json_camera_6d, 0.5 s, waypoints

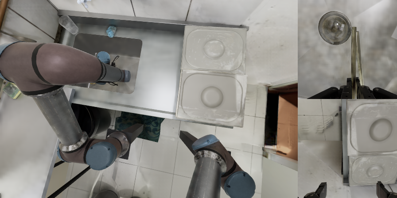R 457 -42 303, 12 -37 92, -99 -15 7, 88. L -377 -193 1005, -34 20 92, 16 97 -16, 9. Camera 752, -9 -11 -99
{"right": {"position": [0.457, -0.042, 0.303], "rotation": [-0.117, 0.918, 0.380, -0.986, -0.154, 0.069], "gripper": 0.088}, "left": {"position": [-0.377, -0.193, 1.005], "rotation": [0.927, -0.095, 0.362, 0.161, 0.975, -0.156], "gripper": 0.009}}

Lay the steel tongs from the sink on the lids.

{"right": {"position": [0.457, -0.042, 0.302], "rotation": [-0.117, 0.918, 0.380, -0.986, -0.154, 0.069], "gripper": 0.088}, "left": {"position": [-0.373, -0.220, 0.827], "rotation": [0.927, -0.096, 0.362, 0.162, 0.974, -0.158], "gripper": 0.000}}
